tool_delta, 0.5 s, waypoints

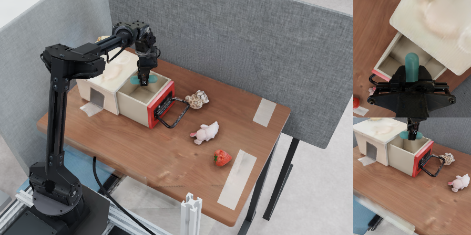R -89 720 758, -2 100 -1, -9 1 100, 22. Camera 835, 0 76 65, 100 0 0

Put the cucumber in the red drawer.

R499500535498498501478
